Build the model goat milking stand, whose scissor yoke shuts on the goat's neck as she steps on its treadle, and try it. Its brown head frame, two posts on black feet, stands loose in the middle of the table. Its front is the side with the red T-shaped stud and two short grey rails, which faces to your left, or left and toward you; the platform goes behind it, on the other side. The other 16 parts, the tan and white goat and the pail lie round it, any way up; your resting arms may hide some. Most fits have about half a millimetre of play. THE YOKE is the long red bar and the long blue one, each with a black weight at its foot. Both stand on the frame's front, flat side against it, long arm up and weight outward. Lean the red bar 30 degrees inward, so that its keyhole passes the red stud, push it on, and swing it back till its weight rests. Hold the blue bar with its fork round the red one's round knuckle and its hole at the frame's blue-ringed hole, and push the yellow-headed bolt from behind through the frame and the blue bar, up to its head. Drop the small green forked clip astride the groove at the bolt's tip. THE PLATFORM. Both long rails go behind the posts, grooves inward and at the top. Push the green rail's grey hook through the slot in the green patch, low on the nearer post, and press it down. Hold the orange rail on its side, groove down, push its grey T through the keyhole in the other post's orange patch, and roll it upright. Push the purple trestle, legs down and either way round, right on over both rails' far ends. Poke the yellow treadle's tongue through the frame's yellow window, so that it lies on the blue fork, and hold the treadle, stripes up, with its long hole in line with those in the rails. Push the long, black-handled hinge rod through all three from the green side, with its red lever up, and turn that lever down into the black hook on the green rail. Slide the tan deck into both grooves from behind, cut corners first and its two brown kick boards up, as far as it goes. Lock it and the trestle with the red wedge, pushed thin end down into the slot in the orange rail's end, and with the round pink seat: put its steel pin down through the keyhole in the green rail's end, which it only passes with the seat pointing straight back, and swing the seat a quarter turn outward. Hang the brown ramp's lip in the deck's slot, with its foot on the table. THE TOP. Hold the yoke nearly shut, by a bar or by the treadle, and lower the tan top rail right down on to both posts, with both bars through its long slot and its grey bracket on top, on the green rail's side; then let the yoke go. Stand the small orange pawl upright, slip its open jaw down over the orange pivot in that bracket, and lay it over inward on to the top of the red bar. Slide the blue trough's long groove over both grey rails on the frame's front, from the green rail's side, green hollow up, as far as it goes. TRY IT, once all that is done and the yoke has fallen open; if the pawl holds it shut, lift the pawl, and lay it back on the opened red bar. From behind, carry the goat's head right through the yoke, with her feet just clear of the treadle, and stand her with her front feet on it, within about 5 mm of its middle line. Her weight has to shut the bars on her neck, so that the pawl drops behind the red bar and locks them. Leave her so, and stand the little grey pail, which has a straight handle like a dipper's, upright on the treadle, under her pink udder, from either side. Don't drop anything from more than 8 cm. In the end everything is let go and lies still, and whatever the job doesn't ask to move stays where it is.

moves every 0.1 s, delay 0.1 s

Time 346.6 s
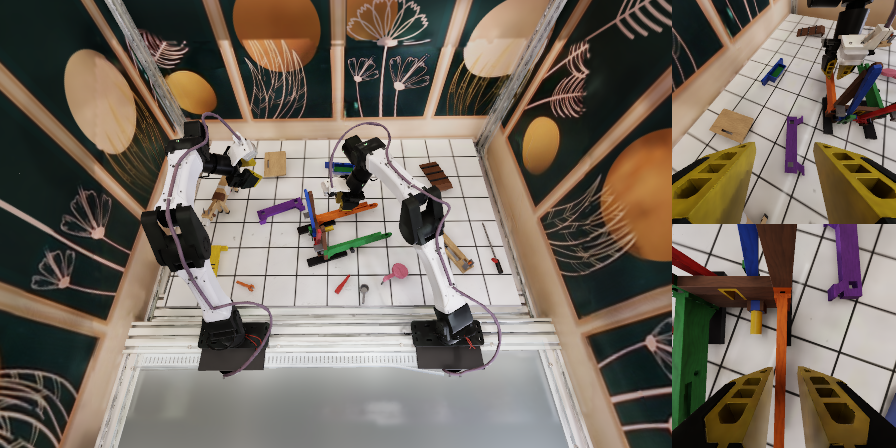C560 R499722392456588484467500594022 L439689404567566533541504409055

L477586493483504519500
L482588492486505515500
L494584488488505510500
L502579488490504506500
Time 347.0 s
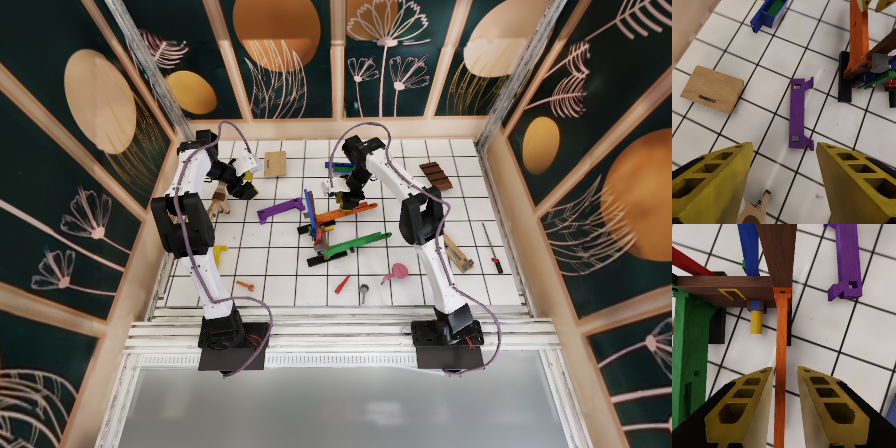C560 R499722392456588484467500594022 L432712404552583521539498408059

L512563485491504502500
L517549482491504500500
L514530486493503499500
L510520488494502498500
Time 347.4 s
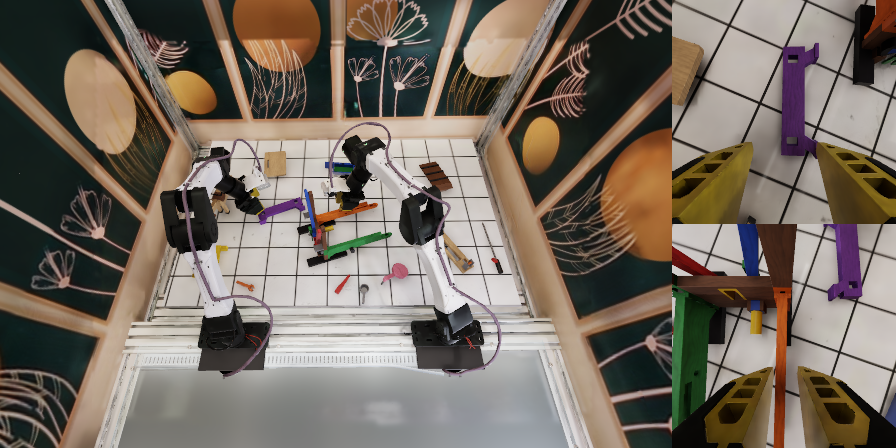C560 R499722392456588484467500594022 L434729401549586513537494407059

L506515489495501498500
L505515488494501498500
L505515487493500498500
L505515486493500498500
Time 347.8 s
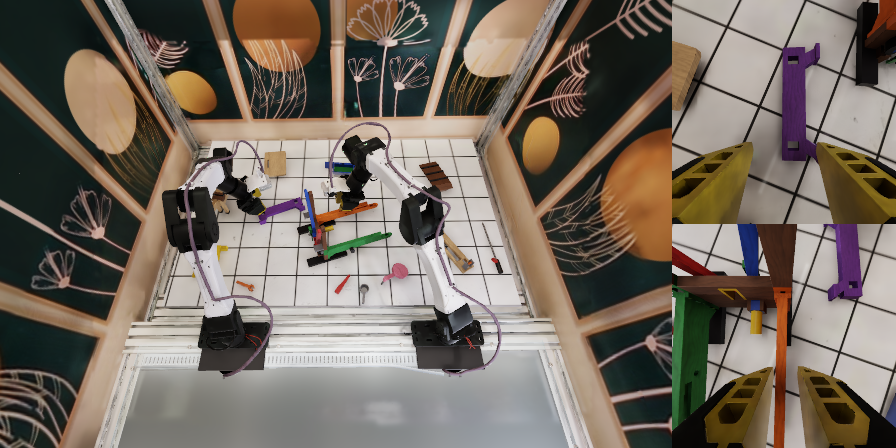C560 R499722392456588484467500594022 L434729401549586514536495407059

L505513487494501498500
L504508491496501498500
L503503496
L503499497
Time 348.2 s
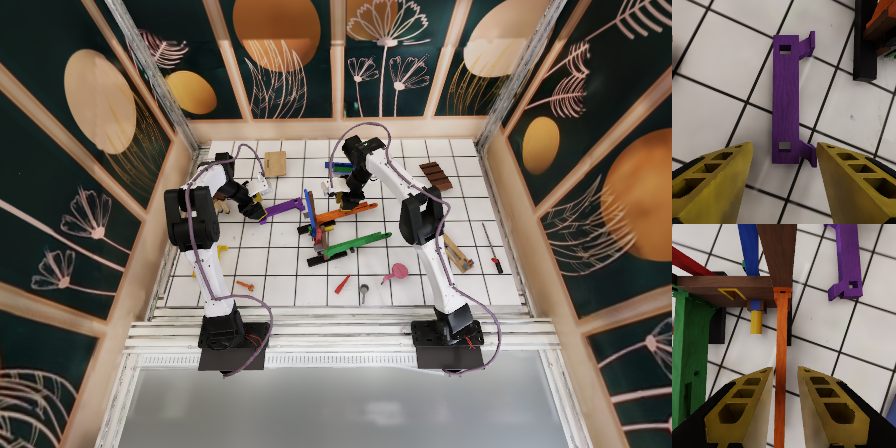C560 R499722392456588484467500594022 L435733399549586510536490407059

L503499498
L503499498
L502499498
L501499498
L501499498
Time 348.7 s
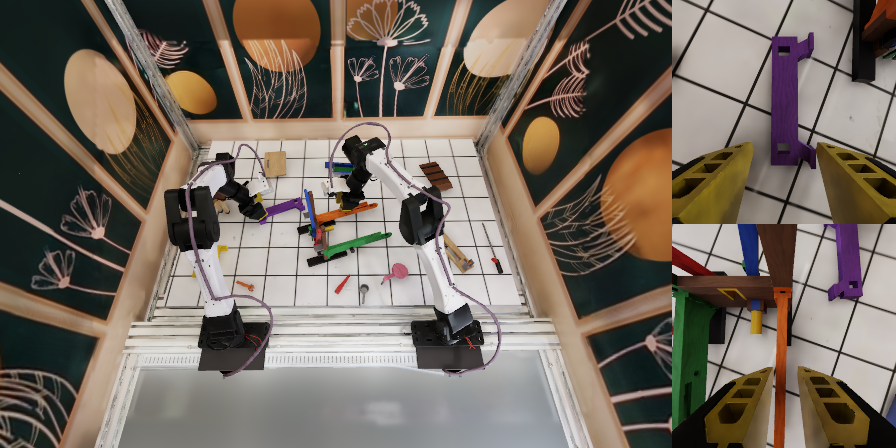C560 R499722392456588484467500594022 L435733398550586510536490407059

L500500498
L500500498
hold
hold
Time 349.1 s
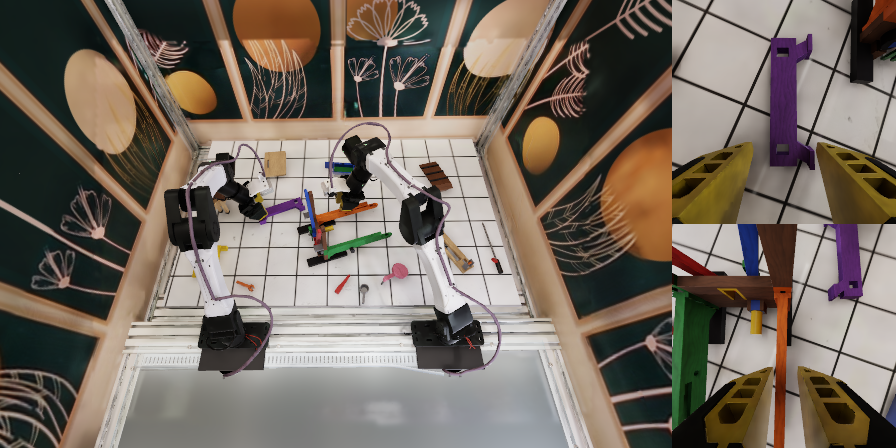C560 R499722392456588484467500594022 L436733398551586509535489407059

hold
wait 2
L502504505502499501500
L505508510503499501500
L507511512504499501500
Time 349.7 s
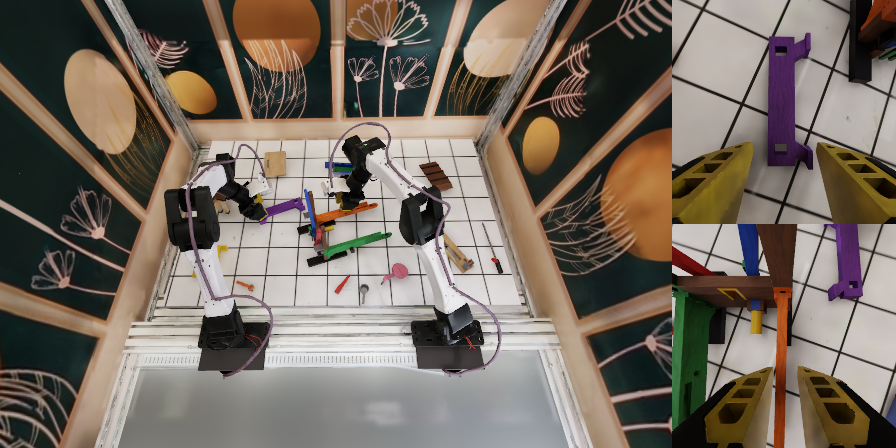C560 R499722392456588484467500594022 L436734397551586508535488407059

L509513514505499501500
L507513512504498501500
L505511511503498501500
L503509511503497501500
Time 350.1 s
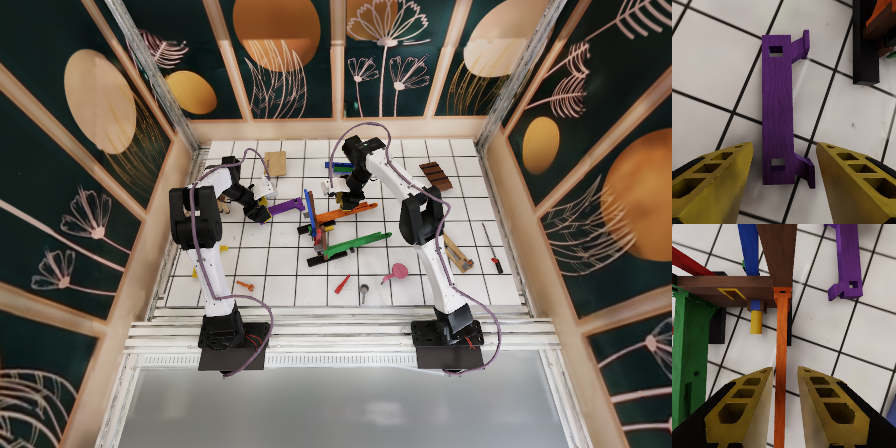C560 R499722392456588484467500594022 L439737398551586508533489406059

L502508511502497501500
L502508509502497501500
L502507509
L501504509502498501500
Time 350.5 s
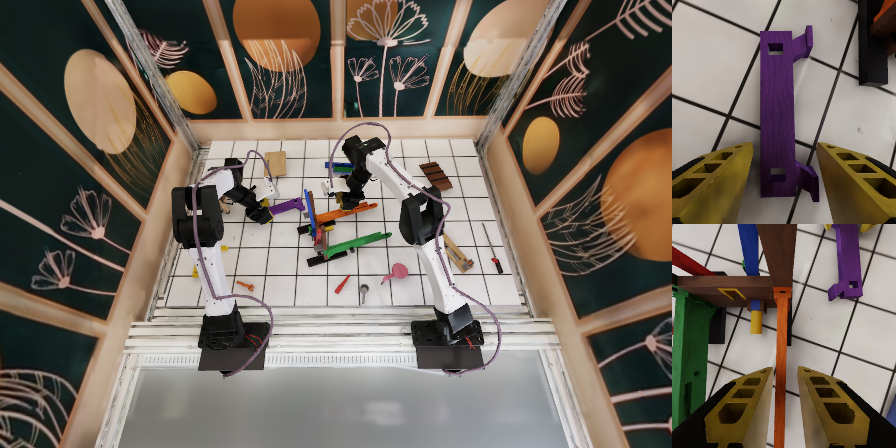C560 R499722392456588484467500594022 L440739398551586508534488407059

L500503509502498501500
L500502509502498501500
L500501510503498501500
L499500510503498501500
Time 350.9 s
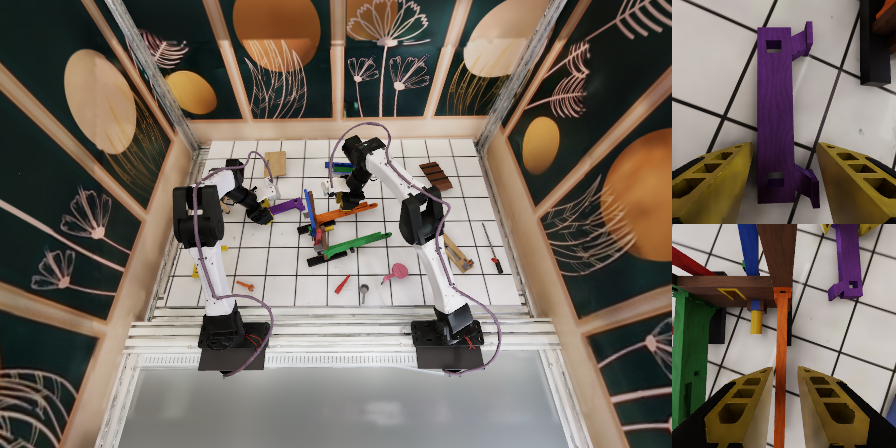C560 R499722392456588484467500594022 L440740398551586507534488407059

L499500509503498501500
L499500507
L499499505
L499499503
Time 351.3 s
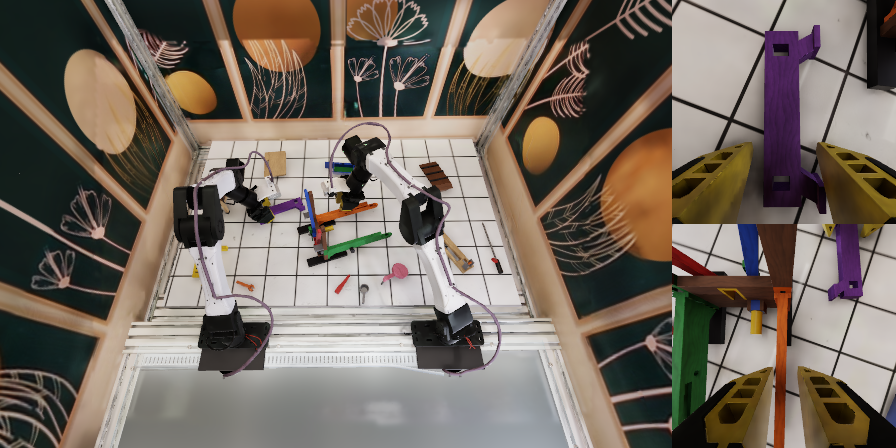C560 R499722392456588484467500594022 L441740399551585510535490407059

L499500502
hold
hold
hold
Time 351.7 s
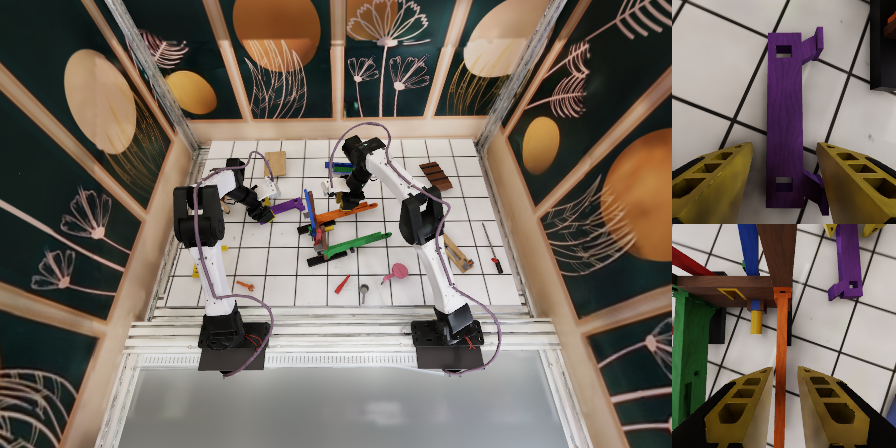C560 R499722392456588484467500594022 L441740400551586510535490407059

L499499500500500501460
L499499500500500500460
L500499500500500500461
L500499500500500500468
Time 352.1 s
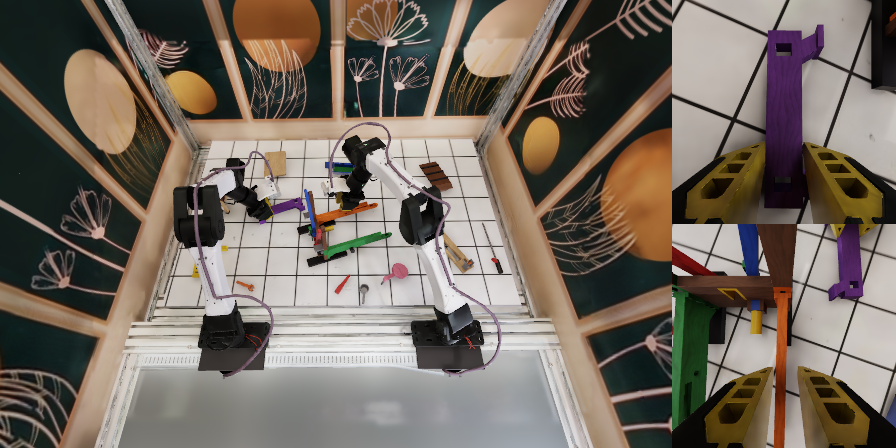C560 R499722392456588484467500594022 L440741400550586510536491407033

L500499500500500500468
L500499500500500500468
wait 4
L500496499
L500493498499500500490
L500491496498500500490
L500488495
L501479497
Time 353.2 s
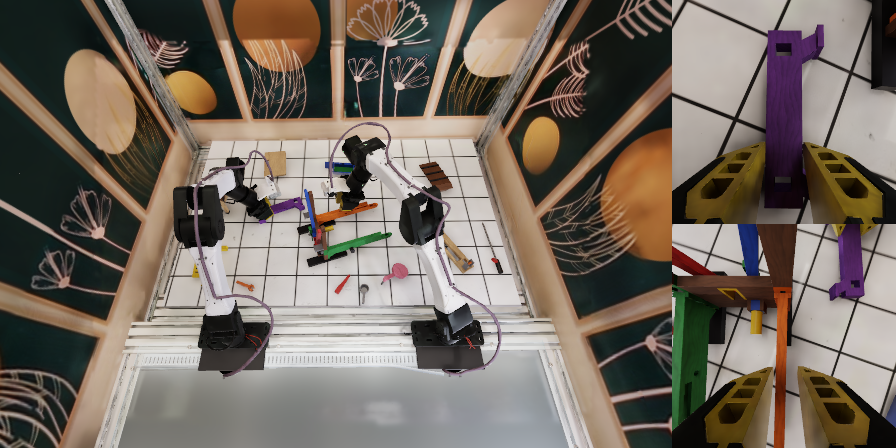C560 R499722392456588484467500594022 L440740400550586510536491407033

L501471500500500500490
L501473501
L501479498
L501485494
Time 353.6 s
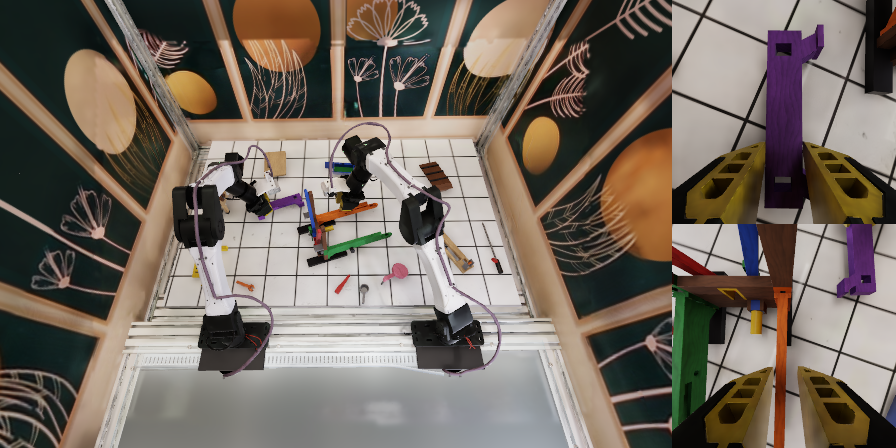C560 R499722392456588484467500594022 L440736402549586510536491407033

L501485495
L501485497
L501485497
L501485498
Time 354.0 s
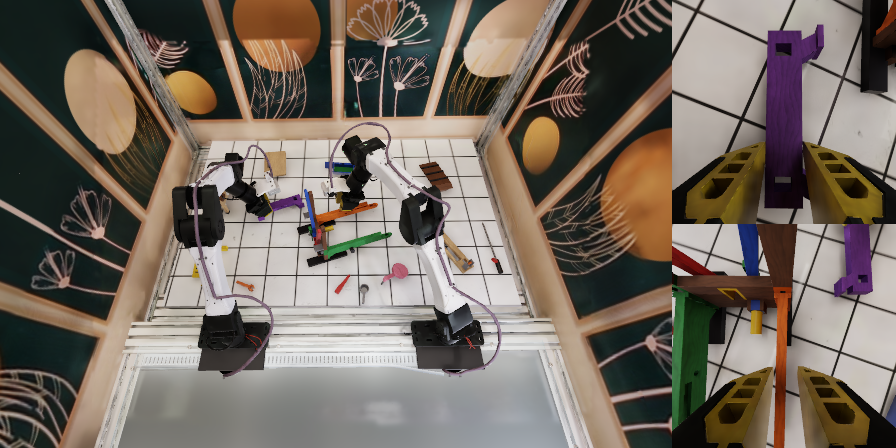C560 R499722392456588484467500594022 L440736400549587509536489407033

L501487499
L501492500
L501498500
hold
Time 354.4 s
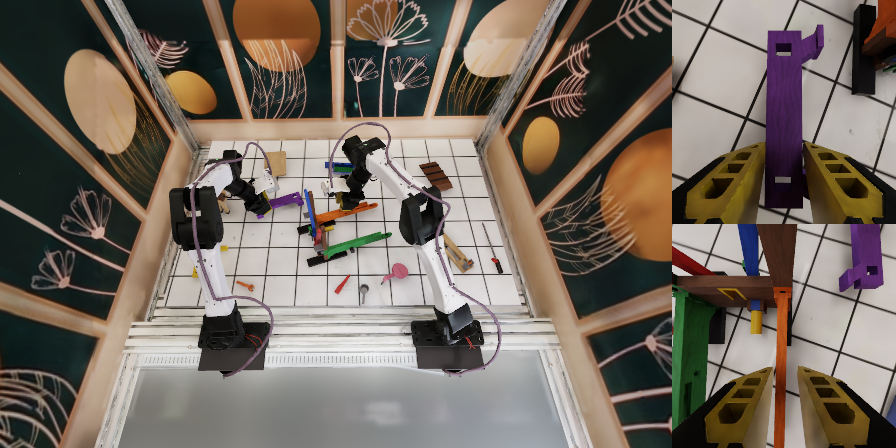C560 R499722392456588484467500594022 L440732400549586510536491407033

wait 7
R505485497495507502500 L500488492496501499490
R510471493490514503500 L499475483491501498490
R516446488486523507500 L493452484493502498490
R521422487485531511500 L487435486496502498490
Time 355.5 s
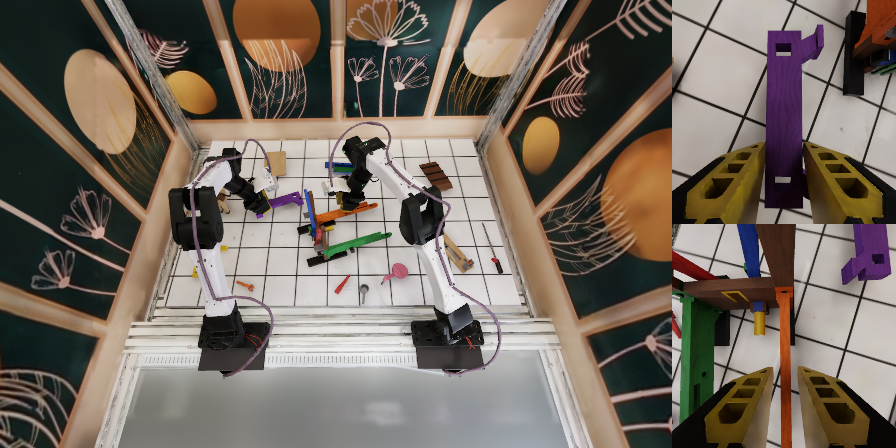C560 R501722390456588481473507596022 L440728399550587507536487407033

R525401483486535514504 L482424488501501498490
R524392479488536517500 L477420489505499499490
R522397470486536518505 L481418490510497499490
R521407464483535519500 L488419493514497499490
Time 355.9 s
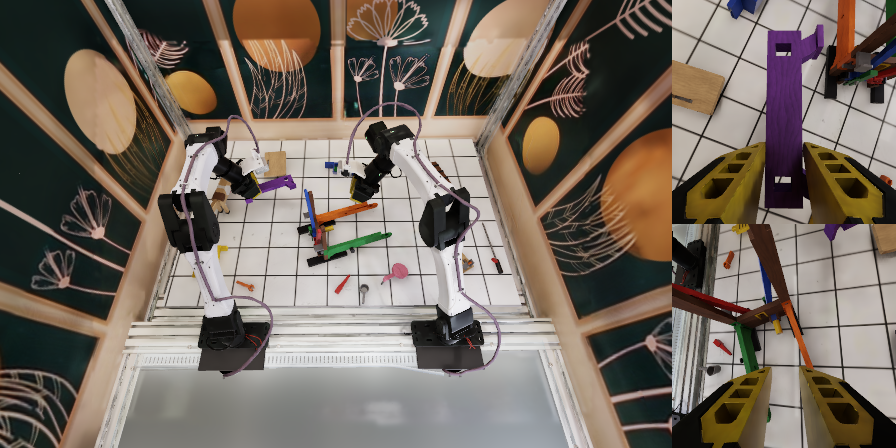C560 R510699386443581487505519598026 L435706401550586512537492408033

R518416459481535520500 L501419494517498498490
R517421456481536522500 L509419496520497498490
R510433455482534522500 L518420493521498497490
R503442458485532522500 L523421491522499496490
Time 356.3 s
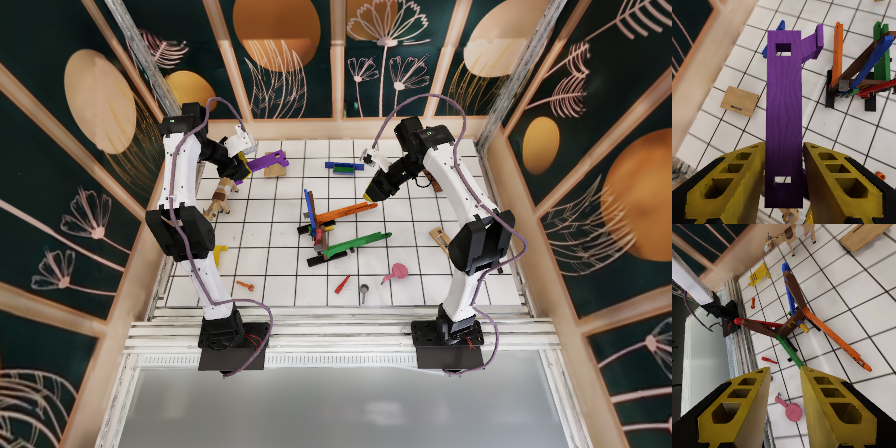C560 R519679370430571494536542583028 L434680401549582530540510409033

R492462472492522518500 L533423486524503496490
R485478484497513513500 L536425483525506496490
R484486496502505509500 L539428479529510498490
R487488499505500507500 L540428478533514499490
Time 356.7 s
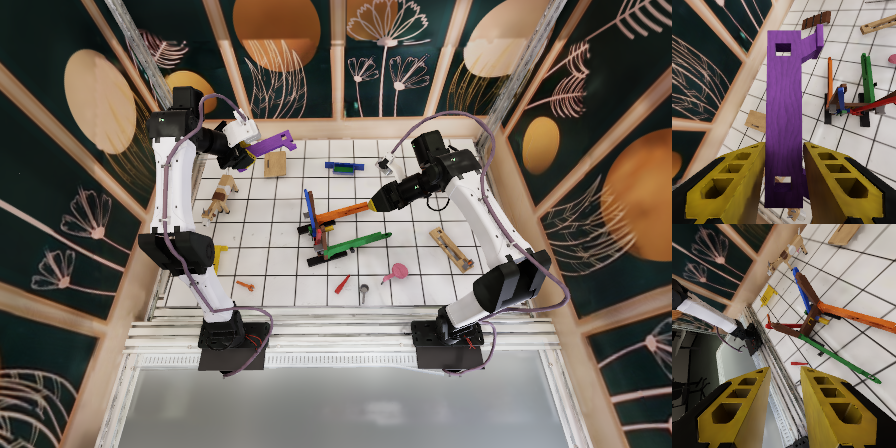C560 R519673357423564501549558565028 L445657394553572544536528411033

R492483502508499507500 L544439472536521503490
R494481502510498507500 L546452467538527507490
R494481502510498507500 L544478467536532513490
R494481502510498507500 L541495471536534516490
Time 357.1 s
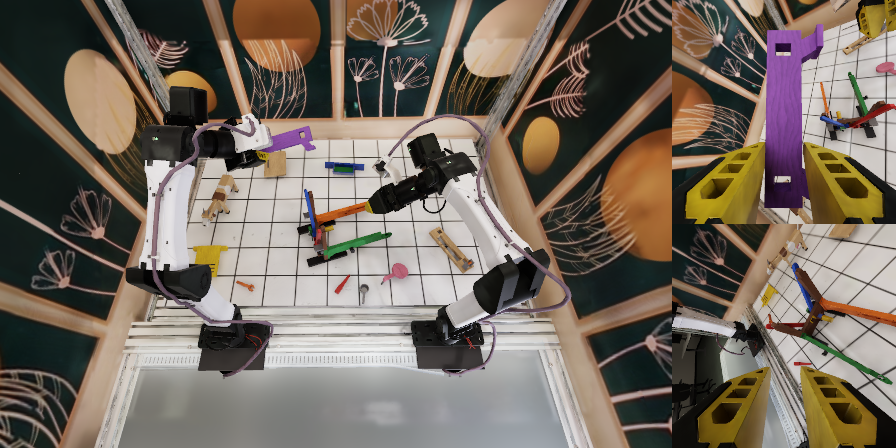C560 R518675357423564501550560562028 L460640379563559550517553417033

R494480502510498507500 L539515479535535519490
R494480502510498507500 L538527485535535520490
R495481501509498506500 L541536493534533519490
R496486501507498504500 L544540499534531518490
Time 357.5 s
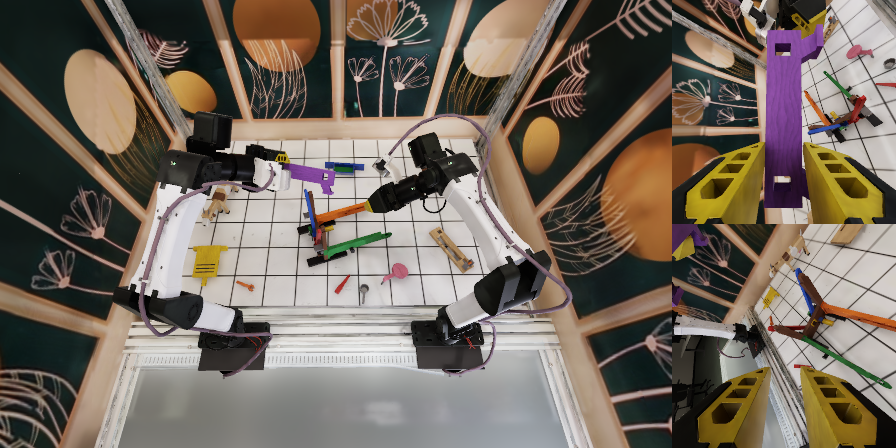C560 R518673357421561502548559565028 L474648366571559538477570433033

R497492501505499502500 L549540507530525514490
R498496502 L553538513526519511490
R499498502 L555530517520511506490
L557527520514506503490
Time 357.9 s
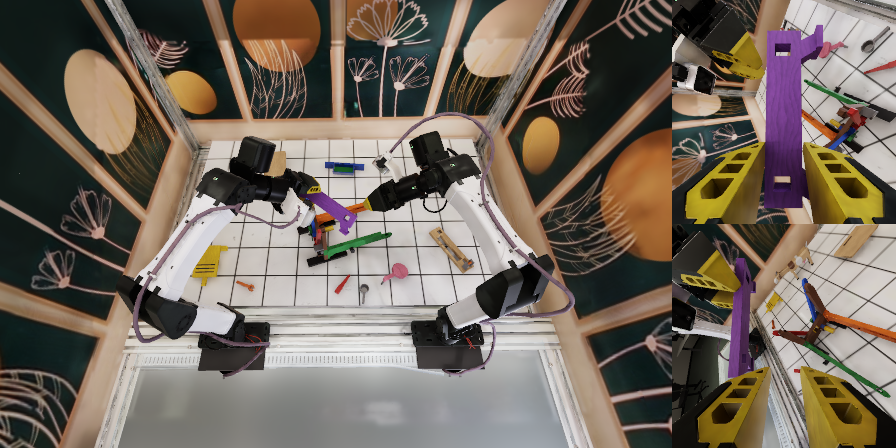C560 R517670357419559504546558568028 L491663358573563525450575457033

L546524520509502502490
L535522517505500502490
L519513517504497501490
L510507517505496499490
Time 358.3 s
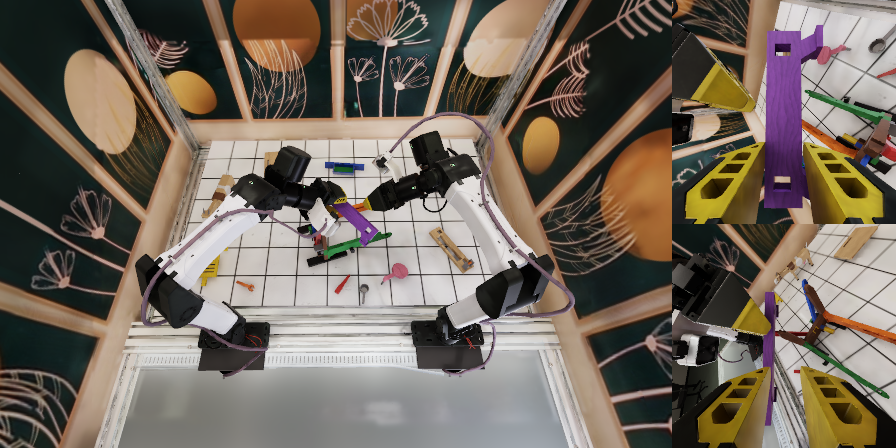C560 R516670357419559504545557568028 L504671357573565521443574465033

L506503518505496499490
L505503517505496499490
L504504516504496499490
L504504516504497499490
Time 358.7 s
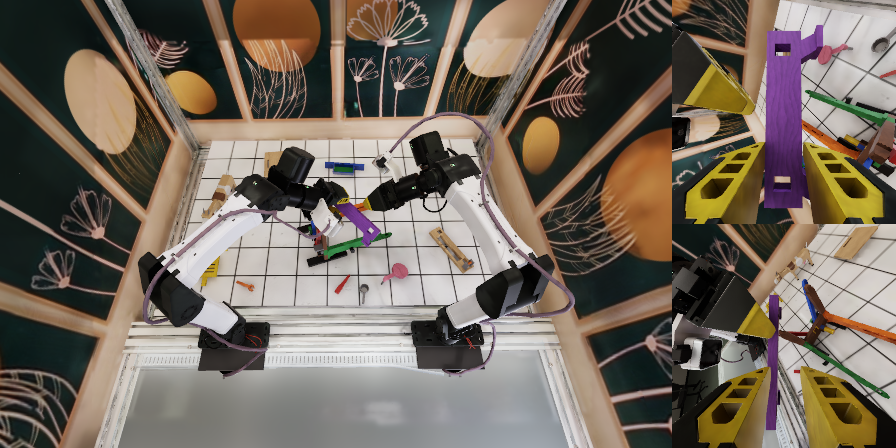C560 R516670357419559504545557568028 L505671358573565522443575465033

L504504513503497499490
L503503510503498499490
L501500507
L501498504
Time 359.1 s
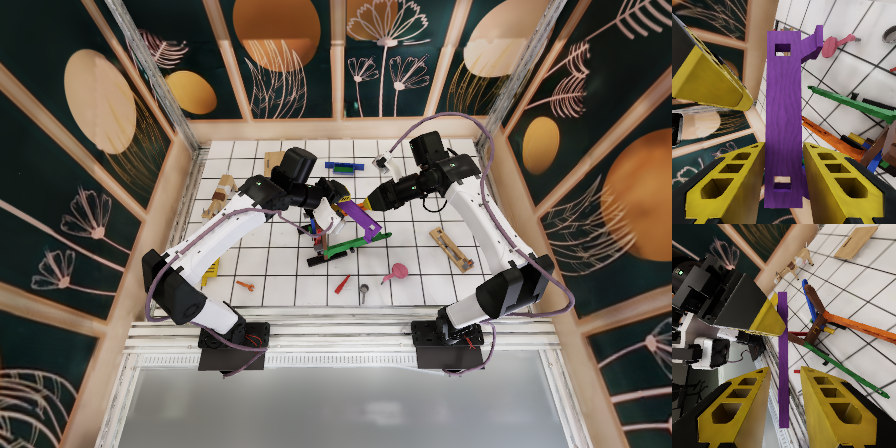C560 R516670357419559504545557568028 L506673361572565525444576466033

L500498502
hold
hold
hold
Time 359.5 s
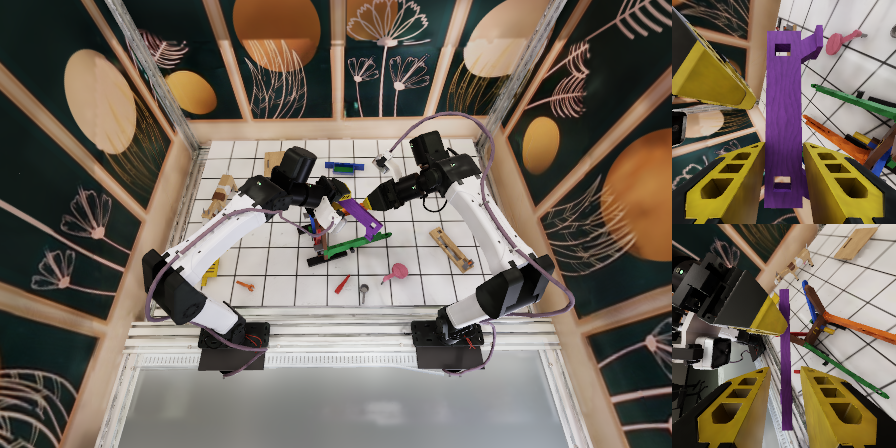C560 R516670357419559505545557568028 L507672361573563526445577467033

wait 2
R494503502501500501500
R488505505502500502500
R484510504
R484517504499500501500
R488519503497501500500
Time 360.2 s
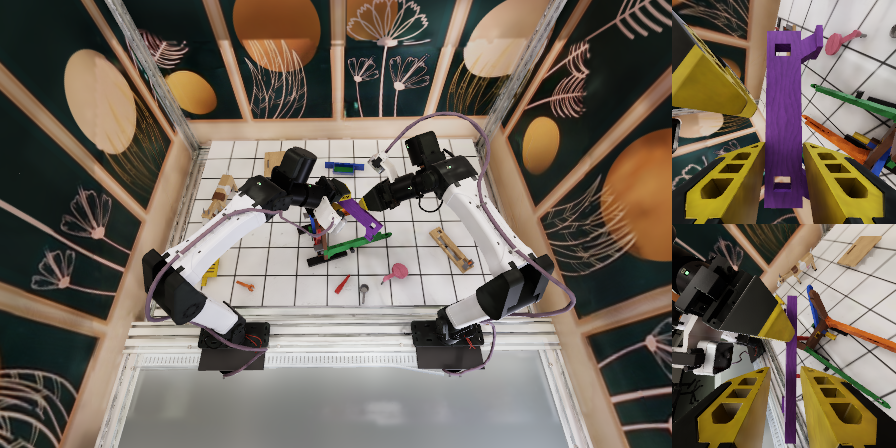C560 R513670357418557505543555572028 L507672361573563526445577467033

R491517504496502500500
R493517504496502499500
R493517503496502499500
R493517501496501499500 L501498499
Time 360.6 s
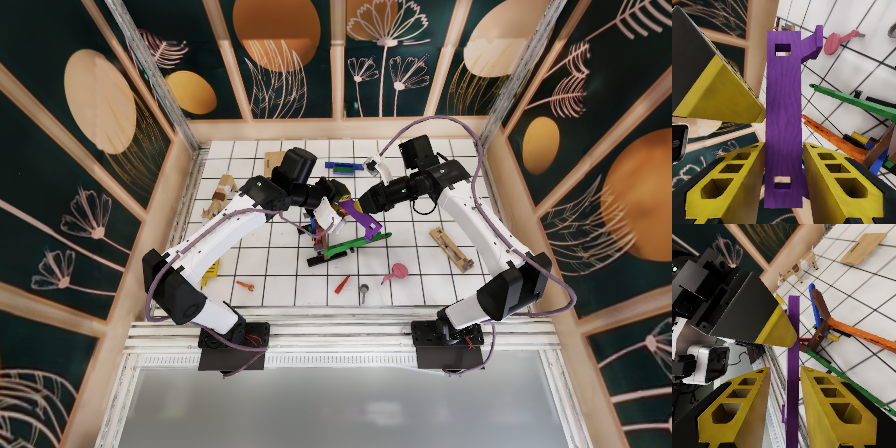C560 R511672357418557505543555572028 L506673361572564526445576466033

R493517500495500499500 L502497499
R495515500495500499500 L502495500
R495515500495500499500 L503494500
R496514500495500499500 L503495501
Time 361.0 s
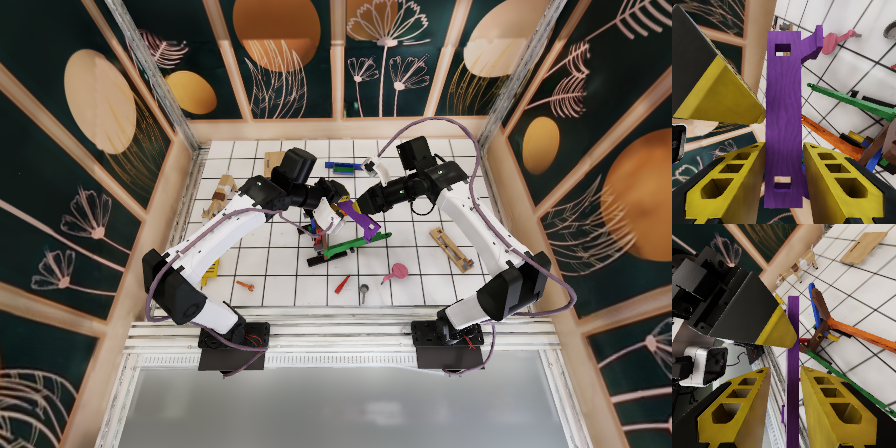C560 R510673357418558505543555572028 L506674361571565526444575465033

R496514500495500499500 L503494501
R496514500495500499500 L503495501
R496514500495500499500 L503495501
R496514500495500499500 L503495501
R497513500496500499500 L503494500
R498511500496500499500 L504493501502501498490
R498509499497500499500 L505491501502501497490
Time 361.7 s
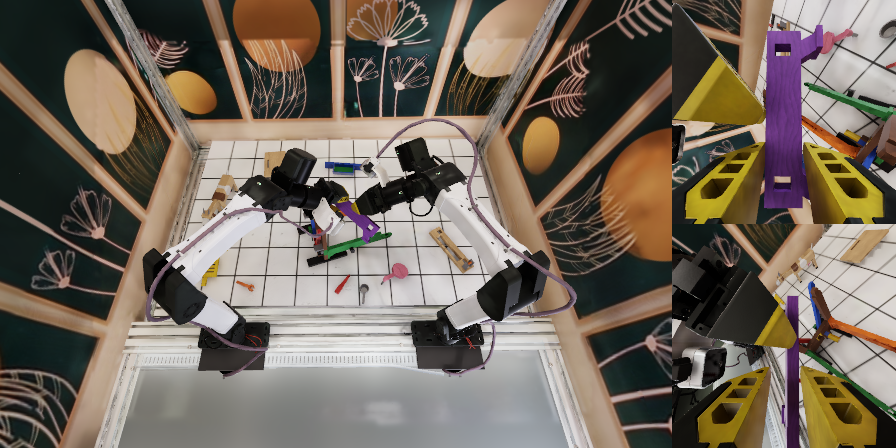C560 R509674358418557505543555571028 L505675361570567525443574464033

R499508499497500499500 L505490500502502497490
R499507499497500499500 L505489500503502496490
R499505499 L505488501503502496490
R499505499 L505488501503502496490
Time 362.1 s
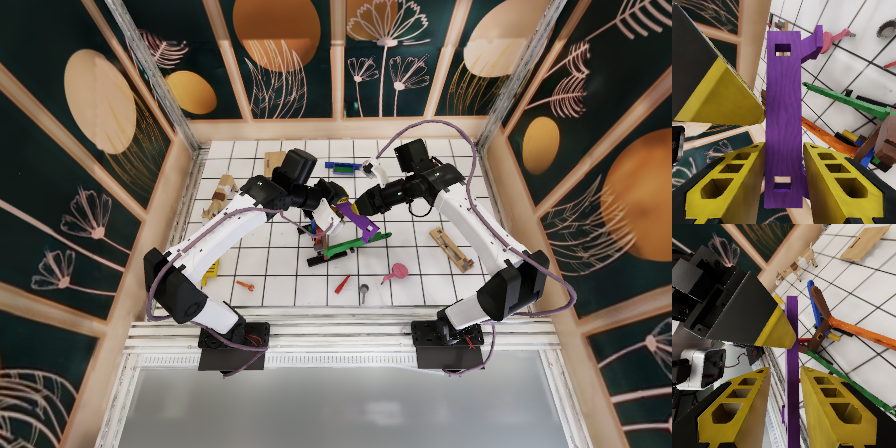C560 R509675358418557505544556570028 L505676361569568525442573463033

R499505499 L505488501503502496490
R499505499 L505488501503502496490
R499505499 L505489500503501496490
R499505499 L505489501503501496490
R499505499 L505489501503501496490
R499505499 L505489501503501496490
R499505499 L505489501503501496490
R499505499 L504489501503501497490
R499505499 L504490501503501497490
R499505499 L504489501503501497490
R499505499 L504489501503501497490
R499505499 L504490501502501497490
R499505499 L504490501502501497490
R502503498 L504490501502501497490
R505501497 L504490501502501497490
R507498498499499499500 L504490501502501497490
R509495498 L504490501502501497490
R509498498 L504491500502501497490
R509504497497499498500 L504495499501501497490
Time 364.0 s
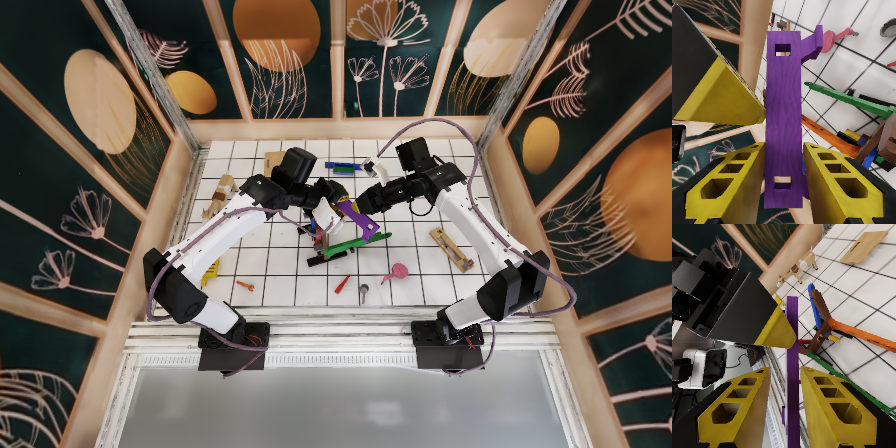C560 R509673358418556505543556571028 L505674362571566526443575465033

R508509497496498497500
R508506498498499498500 L483533499492494511490
R509505500499500497500 L482538498490494512490
R509504502 L482536498491494512490
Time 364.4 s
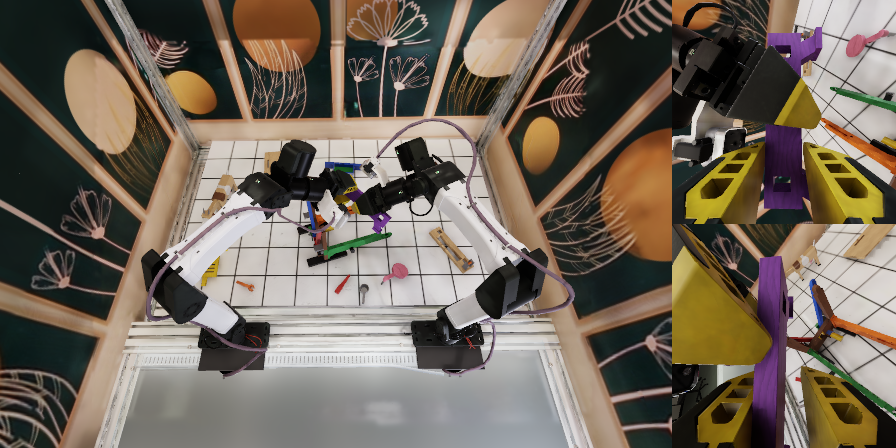C560 R509674357418557502542558570028 L511664362580554526451584475033

R507503502 L483534498491494511490
R506500503 L484531497491495511490
R505499503 L485527496492495511490
R504498503 L487523496493496510490
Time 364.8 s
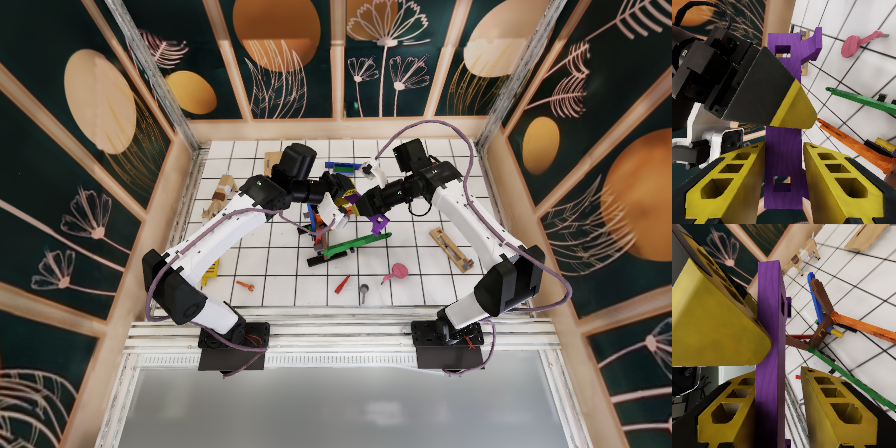C560 R509677357419558500542559569028 L510667362578556526450582473033

R503498502 L488520496493497508490
R502498502503501500500 L491517495494498507490
R502497503503501500500 L493513496495499505490
R502496504503502500500 L496508497497500503490
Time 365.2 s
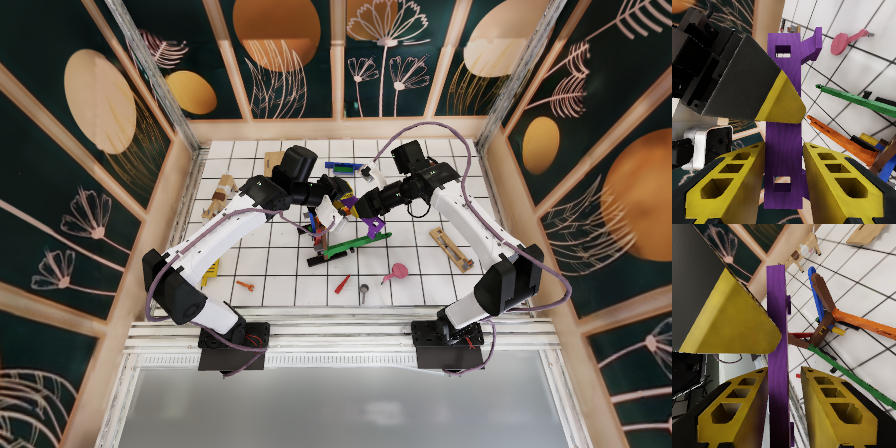C560 R509678356419559499542560568028 L508671362574562526446578468033

R502493505504502500500 L498504498
R503493506504502500500 L499502499
R504492507505502501500
R504492507505502501500
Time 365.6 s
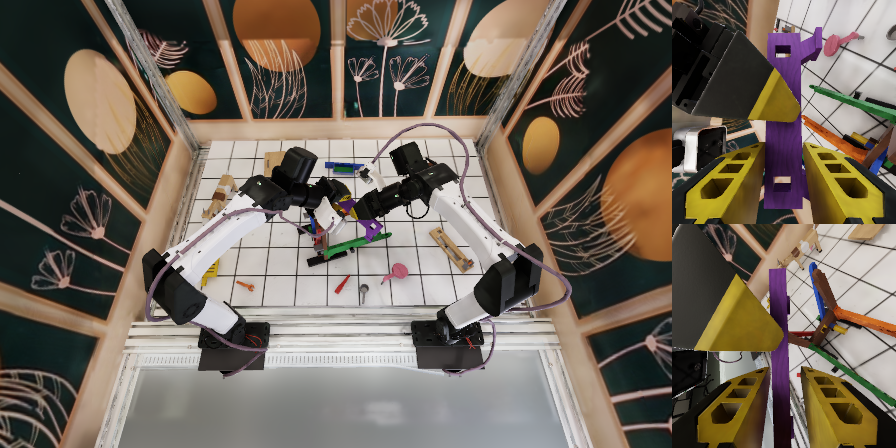C560 R508679356419559498543560568028 L507673361572564525444576466033

R504492507505502501500
R504492506504502501500
R503492504504501501500
R503492503503501501500
